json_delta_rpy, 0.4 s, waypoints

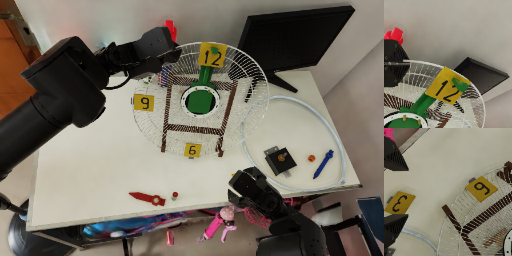R 359 -312 92, 53 6 -85, 64 -69 35, 73. L 661 -118 364, 62 -63 -47, -76 -32 -57, 3. Camera 158 -11 893, 44 -20 -87, -15 -98 14

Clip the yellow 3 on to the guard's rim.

{"right": {"position": {"x": -3.3, "y": -5.4, "z": -10.2}, "rotation": {"roll": 1.8, "pitch": -7.0, "yaw": -15.5}, "grip": 0.69}, "left": {"position": {"x": -1.5, "y": -0.2, "z": -5.2}, "rotation": {"roll": 0.0, "pitch": 0.3, "yaw": 0.5}, "grip": 0.00}}
